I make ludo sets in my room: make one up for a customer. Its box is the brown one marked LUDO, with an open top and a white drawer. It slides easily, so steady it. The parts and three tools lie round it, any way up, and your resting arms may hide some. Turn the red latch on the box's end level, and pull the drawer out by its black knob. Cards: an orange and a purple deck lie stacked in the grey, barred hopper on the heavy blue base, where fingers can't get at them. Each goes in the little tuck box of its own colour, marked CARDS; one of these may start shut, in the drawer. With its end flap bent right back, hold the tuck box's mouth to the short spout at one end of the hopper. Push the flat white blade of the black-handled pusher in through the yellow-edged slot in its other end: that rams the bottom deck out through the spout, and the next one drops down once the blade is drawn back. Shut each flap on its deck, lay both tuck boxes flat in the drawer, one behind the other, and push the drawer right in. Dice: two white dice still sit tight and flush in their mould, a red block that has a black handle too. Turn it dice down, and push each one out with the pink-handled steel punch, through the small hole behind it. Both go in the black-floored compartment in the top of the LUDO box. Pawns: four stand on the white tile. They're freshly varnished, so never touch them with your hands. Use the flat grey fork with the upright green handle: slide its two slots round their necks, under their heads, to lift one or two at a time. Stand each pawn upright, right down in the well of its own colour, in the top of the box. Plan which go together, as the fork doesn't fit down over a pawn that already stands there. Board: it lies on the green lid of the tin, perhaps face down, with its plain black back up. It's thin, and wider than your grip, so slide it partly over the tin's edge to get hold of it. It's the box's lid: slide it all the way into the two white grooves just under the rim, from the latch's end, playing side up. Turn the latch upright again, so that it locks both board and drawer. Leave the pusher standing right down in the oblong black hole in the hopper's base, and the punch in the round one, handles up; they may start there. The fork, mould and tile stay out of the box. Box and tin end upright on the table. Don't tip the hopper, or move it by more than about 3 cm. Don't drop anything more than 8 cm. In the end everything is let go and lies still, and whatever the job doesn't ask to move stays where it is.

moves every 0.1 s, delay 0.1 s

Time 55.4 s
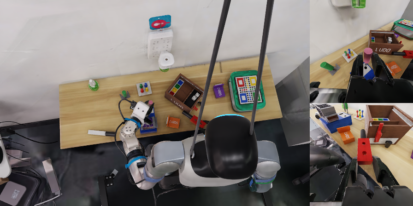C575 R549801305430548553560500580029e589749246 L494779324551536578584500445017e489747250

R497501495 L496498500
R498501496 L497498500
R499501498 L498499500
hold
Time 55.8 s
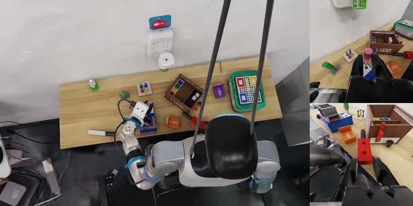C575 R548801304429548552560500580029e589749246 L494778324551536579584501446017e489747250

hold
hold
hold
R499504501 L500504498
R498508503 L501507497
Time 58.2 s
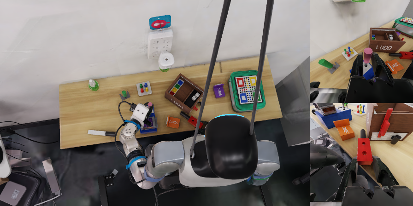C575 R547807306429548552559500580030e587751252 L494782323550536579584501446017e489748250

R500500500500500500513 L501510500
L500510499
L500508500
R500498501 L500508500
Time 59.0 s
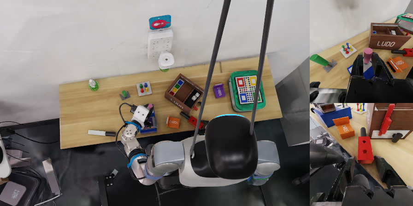C575 R547808305429549552559501580043e587751252 L494788323550536579584501446017e490749253

hold
hold
L500499500500501501518
L501499500500501501518
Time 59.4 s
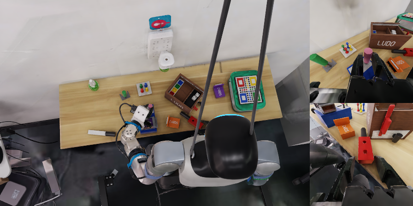C575 R547808305429548552559501580043e587751252 L494788323550536578584500446018e490749254

L500499500500501501515
hold
hold
hold
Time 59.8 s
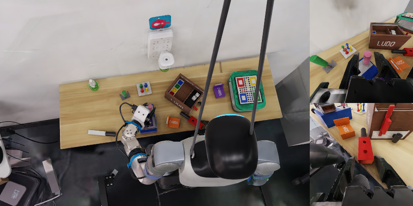C575 R547808305429548552559501580043e587751251 L494788323551536578584501445033e490749253

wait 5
R502493499 L496492494
R504486497 L492484488
R506479499 L481475495498497501500
R508477502499500498500 L472472505495495502500
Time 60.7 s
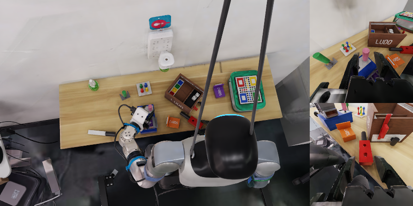C575 R547805305429547552559501581043e588751249 L492786320551539577583501444033e488748251

R509475515498500496500 L459477519490491505500
R509474526496501495500 L448484527485488507500
R510477531494501494500 L445503530484487507500
R511478531494502493500 L448520527485487506500
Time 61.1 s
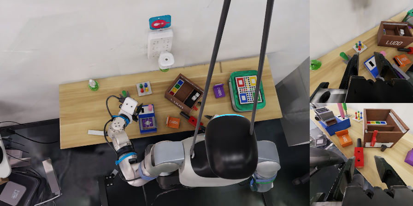C575 R549796310431552550559500581043e590749247 L479779327542552575587502451033e481744254

R511483525494502493500 L457530518487489505500
R510487520495502494500 L465531511488492505500
R507494511496501496500 L479519504493495503500
R505498505 L489509501497498502500
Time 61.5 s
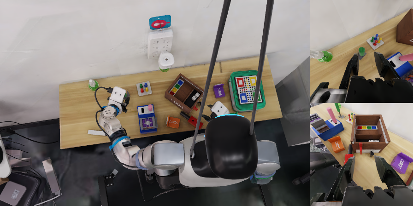C575 R552789319435559548560501580043e591751253 L465787334530565570592500461033e477742267

R504500501 L496502500
R503499502 L497499502
R503499502 L498497503
R502500501 L498497504
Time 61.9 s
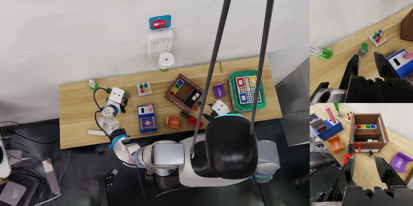C575 R552790319435560547560502580043e591751254 L464789333529566569592500461033e477742269

L498497503
L498498502
L499499501
hold
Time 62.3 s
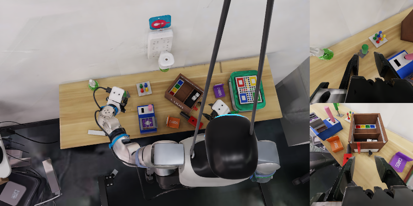C575 R553790319436560548560502580043e591751254 L464788334529566570592500461033e477742270

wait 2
L501504505499499500500
L502508508
L503512508
L505515504
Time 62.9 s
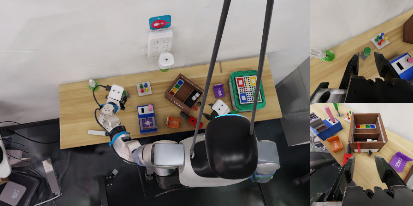C575 R553790319436560548560502580043e591751254 L464789337528565570593501462033e477742272

L504511502
L504509502
L505509503
L506509505
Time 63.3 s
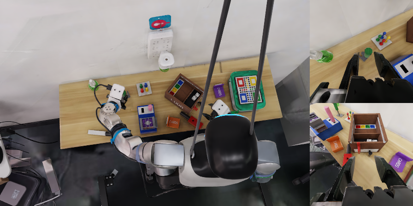C575 R553790319436560548560502580043e591751254 L464791338528566570593501463033e478742275

L506510504499500499500
L505508502
L505506500
L504504499
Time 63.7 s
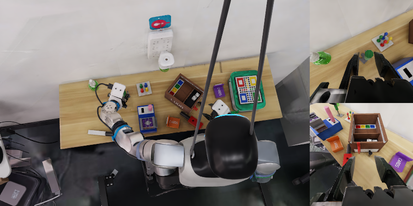C575 R553790319436560548560502580043e591751254 L464793340527566570593501463033e478741279

L504503500
L504503500
L505503500
L503502500
